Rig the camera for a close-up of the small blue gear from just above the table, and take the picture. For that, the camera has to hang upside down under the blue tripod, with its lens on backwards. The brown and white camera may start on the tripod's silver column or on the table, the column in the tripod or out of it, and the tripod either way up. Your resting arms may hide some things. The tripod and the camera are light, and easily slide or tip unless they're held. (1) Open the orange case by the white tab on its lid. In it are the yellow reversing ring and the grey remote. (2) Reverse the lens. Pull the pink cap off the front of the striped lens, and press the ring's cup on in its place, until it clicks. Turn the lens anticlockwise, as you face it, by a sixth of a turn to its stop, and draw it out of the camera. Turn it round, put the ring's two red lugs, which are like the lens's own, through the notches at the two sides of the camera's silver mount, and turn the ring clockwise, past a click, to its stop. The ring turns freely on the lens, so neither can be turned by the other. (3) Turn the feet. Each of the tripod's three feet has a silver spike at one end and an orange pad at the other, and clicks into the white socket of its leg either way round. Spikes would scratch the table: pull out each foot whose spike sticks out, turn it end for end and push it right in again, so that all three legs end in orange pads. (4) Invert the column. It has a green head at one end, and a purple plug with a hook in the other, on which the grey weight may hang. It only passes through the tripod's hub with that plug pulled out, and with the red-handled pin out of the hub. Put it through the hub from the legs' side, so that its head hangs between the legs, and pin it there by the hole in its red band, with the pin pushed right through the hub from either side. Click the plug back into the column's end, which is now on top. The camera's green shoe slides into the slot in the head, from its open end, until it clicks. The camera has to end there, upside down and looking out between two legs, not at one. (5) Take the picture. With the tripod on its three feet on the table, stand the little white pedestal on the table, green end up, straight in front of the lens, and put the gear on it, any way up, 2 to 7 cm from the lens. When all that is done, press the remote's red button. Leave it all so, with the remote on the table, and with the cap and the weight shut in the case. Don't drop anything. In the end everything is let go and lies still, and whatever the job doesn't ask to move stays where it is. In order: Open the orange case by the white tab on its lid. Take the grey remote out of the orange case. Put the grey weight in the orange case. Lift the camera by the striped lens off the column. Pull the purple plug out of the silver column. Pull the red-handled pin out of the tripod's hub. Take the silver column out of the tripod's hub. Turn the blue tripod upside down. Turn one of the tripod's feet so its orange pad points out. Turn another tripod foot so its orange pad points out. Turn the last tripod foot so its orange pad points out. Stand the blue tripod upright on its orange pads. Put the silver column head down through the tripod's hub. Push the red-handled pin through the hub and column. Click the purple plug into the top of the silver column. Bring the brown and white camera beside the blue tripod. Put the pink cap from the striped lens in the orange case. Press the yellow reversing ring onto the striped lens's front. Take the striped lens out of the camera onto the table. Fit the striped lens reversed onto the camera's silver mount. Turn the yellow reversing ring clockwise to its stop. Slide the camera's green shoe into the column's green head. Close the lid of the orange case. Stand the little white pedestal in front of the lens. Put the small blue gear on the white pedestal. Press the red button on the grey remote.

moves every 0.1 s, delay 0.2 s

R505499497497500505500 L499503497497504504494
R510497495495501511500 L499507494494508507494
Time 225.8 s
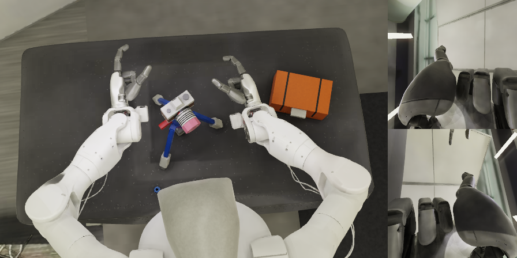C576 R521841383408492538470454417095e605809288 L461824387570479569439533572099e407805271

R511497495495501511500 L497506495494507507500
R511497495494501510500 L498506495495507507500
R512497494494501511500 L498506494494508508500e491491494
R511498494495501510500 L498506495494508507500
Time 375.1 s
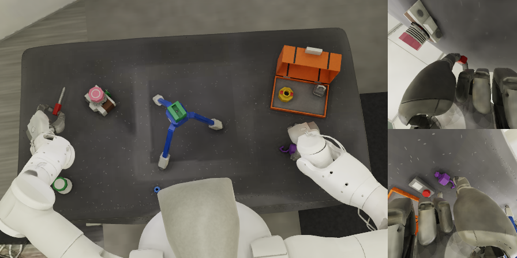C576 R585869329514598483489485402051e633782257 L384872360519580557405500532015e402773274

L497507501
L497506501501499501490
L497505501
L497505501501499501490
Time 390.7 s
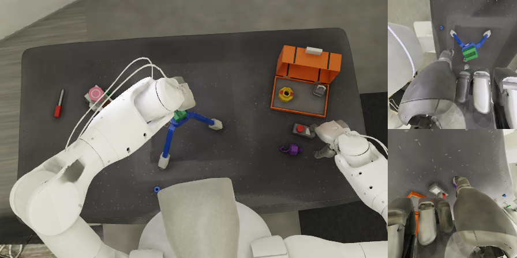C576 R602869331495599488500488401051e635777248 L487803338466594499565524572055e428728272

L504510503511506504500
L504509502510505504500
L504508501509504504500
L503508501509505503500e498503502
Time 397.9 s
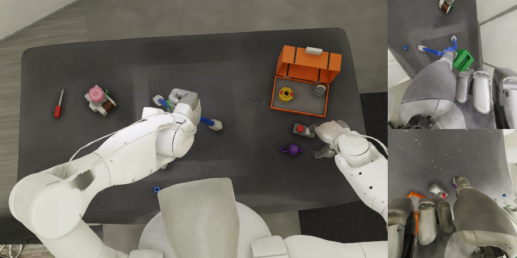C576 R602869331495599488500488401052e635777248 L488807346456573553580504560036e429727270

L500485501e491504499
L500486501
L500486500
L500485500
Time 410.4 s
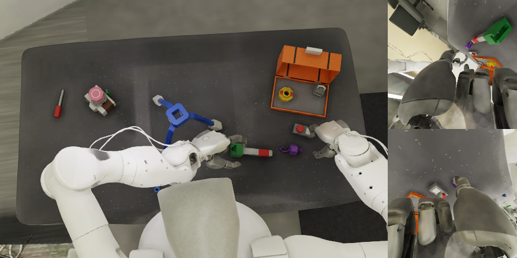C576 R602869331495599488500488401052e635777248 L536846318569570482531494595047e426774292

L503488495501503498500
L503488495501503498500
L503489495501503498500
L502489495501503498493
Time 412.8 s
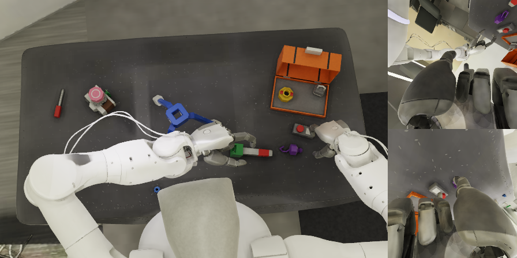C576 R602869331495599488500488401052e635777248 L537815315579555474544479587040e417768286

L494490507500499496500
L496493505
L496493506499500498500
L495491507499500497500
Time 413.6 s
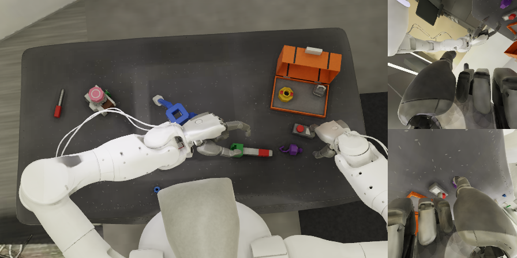C576 R602869331495599488500488401052e635777248 L533807321585546474540476588040e413769284

L494490508499499497500
L495491507499499497500
L495492507499500496500
L495491507500500496500
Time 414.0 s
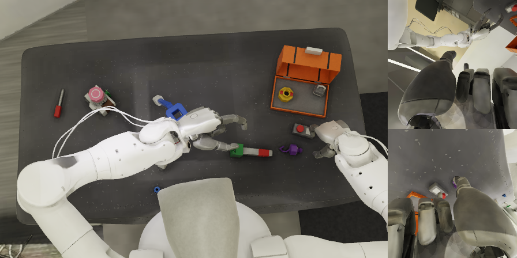C576 R602869331495599488500488401052e635777248 L531803324587542475538475589040e411769283

L494490508500499497500
L494490508499499496500
L494490508499499496500
L494490508499499497500
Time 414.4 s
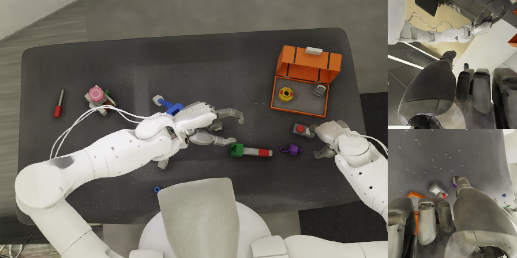C576 R602869331495599488500488401052e635777248 L529799327590537475536473589040e410770282

L494490508499499496500
L495491507500499496500e496509498
L495492507500499497500e496509498
L494492508499499497500
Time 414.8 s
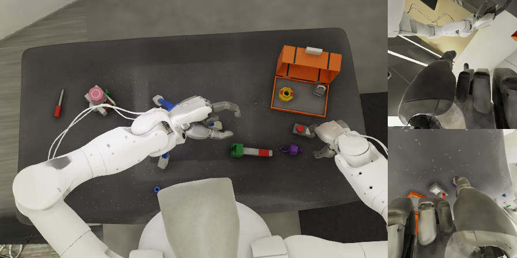C576 R602869331495599488500488401052e635777248 L526795330592532476533471590040e409771281

L494490508499500496500
L494490508499499496500
L494491508499499497500
L494491508500499497500
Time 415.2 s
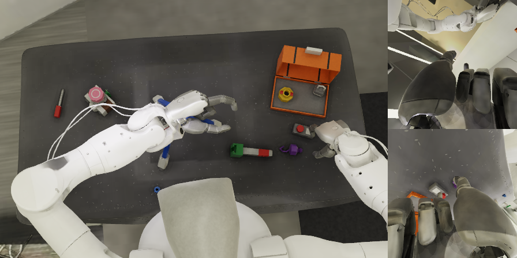C576 R602869331495599488500488401052e635777248 L524791334594527477530471591040e408774280

L494490508500499496500e497511498
L495492507499499497500e497512498
L493496508499499498500
L492494509500498497500
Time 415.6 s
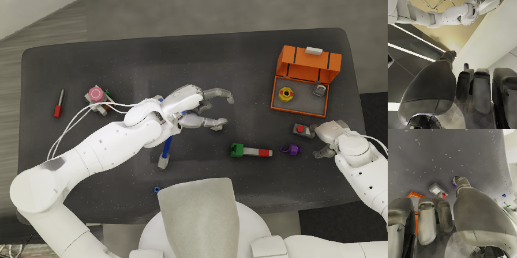C576 R602869331495599488500488401052e635777248 L522787337595522478528470591040e407776280

L492494509499497497500
L491494509499497497500
L491494510500498497500
L491493510500498497500e498510497
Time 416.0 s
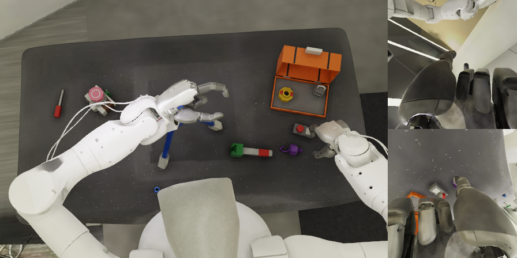C576 R602869331495599488500488401052e635777248 L518785341597518481523470592040e406778279

L492493509499498498500e497511497
L494498506
L494499506500497499500
L491499509500496499500
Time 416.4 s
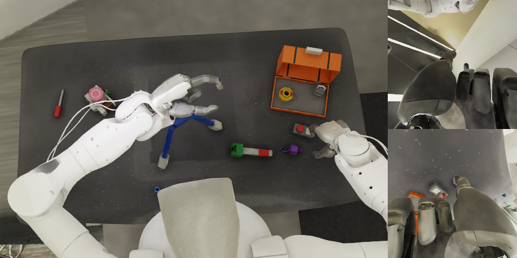C576 R602869331495599488500488401052e635777248 L515782344598515484520469593040e406780278

L490499510499496499500
L490498510499496498500
L489498510500496498500e497509496
L489498510500496499500e497510496
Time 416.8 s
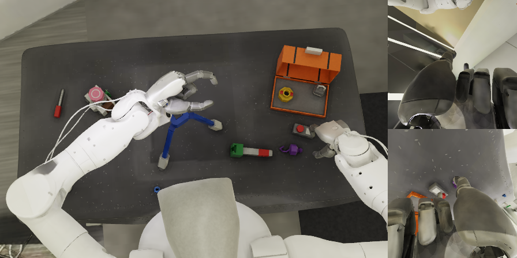C576 R602869331495599488500488401052e635777248 L511782348599513489514469594040e405781277

L490500510499496499500
L492499507
L491499508499497499500
L490499509499496499500
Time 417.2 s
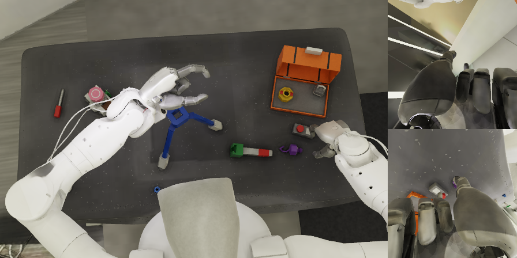C576 R602869331495599488500488401052e635777248 L507781352599512494509469595040e404783276

L489500510500496499500
L489499510500496499500
L490499510500496499500
L490499510499496499500e498508497
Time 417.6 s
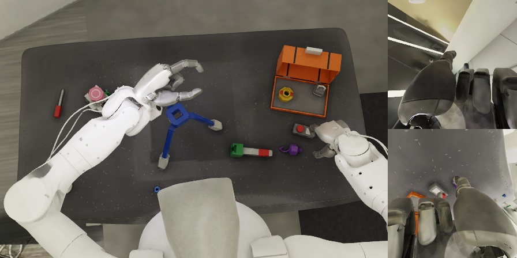C576 R602869331495599488500488401052e635777248 L503780356599510499504470595040e403784275

L489499510499496499500e498508497
L490501508499496499500
L491500508500496499500
L490500509500496499500
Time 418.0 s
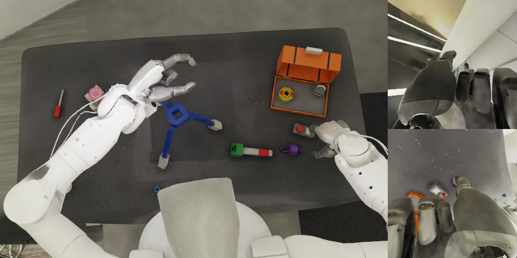C576 R602869331495599488500488401052e635777248 L499780359599509505498470595040e402785274

L489499510500496499500
L489499510499496499500
L490499510499496499500
L490499510500496499500
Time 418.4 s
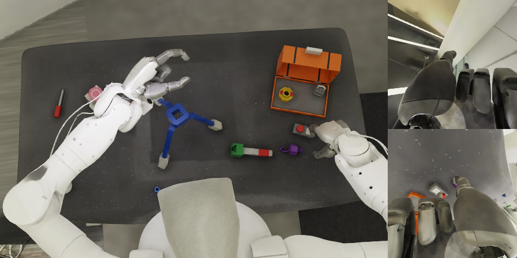C576 R602869331495599488500488401052e635777248 L494780363599507511492471595040e402786273

L489499510500496499500
L491499508499496499500
L490501507500496499500
L489503508500496499500e499508498
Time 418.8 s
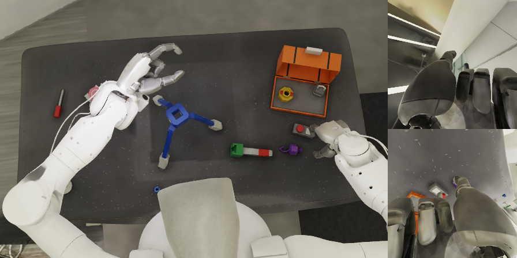C576 R602869331495599488500488401052e635777248 L490779367598506516486471595040e402786273

L488503508500496499500e499508498
L489505508500496499500
L489503508500496500500
L489503508500496500500
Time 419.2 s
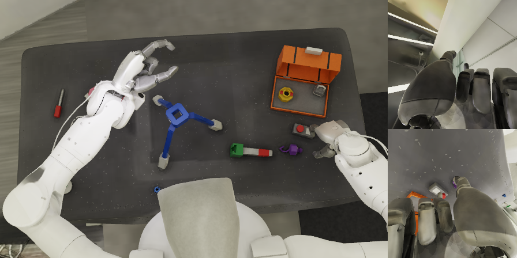C576 R602869331495599488500488401052e635777248 L485781371597505522480471594040e401788272

L490503507500497499500
L491506504500497500500
L491509502501497501500
L491511502
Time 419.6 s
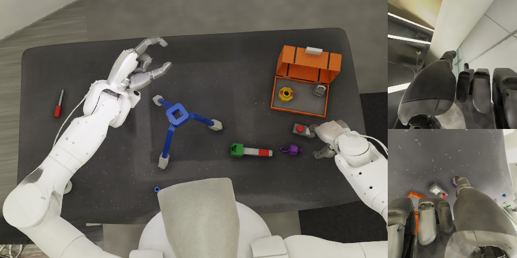C576 R602869331495599488500488401052e635777248 L481782373596505527475471593040e401789271

L491510502501498500500
L490510501501497500500
L490511502501497501500
L492510502501497501500
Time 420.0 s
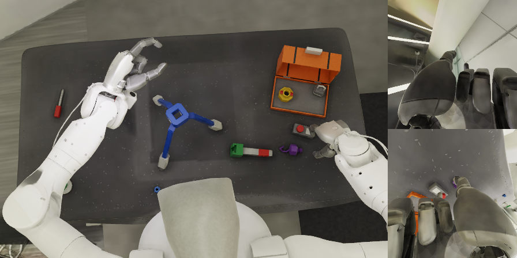C576 R602869331495599488500488401052e635777248 L477786374595505531472470591040e401790270

L493510500e499509495
L492511499501498501500e499511495
L492513499
L492512500501498501500
